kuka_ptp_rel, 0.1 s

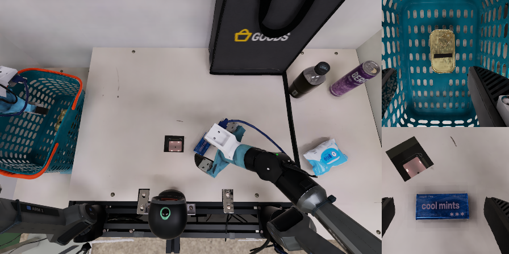R joints 28 72 -31 42 24 -58, 230 -82 225, 34 51 -79, 82 -57 -1, 96. L joints 36 110 -88 -9 64 55, 349 515 214, 21 -2 -98, -23 -97 -2, 73. Camera 107 -24 835, 28 0 -96, 1 -100 0

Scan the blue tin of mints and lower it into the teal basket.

R: PTP_REL {A1 -5.04, A2 -2.67, A3 -0.83, A4 -3.57, A5 4.86, A6 3.75}
R: GRIP(96.2)
L: PTP_REL {A1 -2.52, A2 -3.82, A3 3.40, A4 0.23, A5 0.07, A6 -1.75}
L: GRIP(74.7)
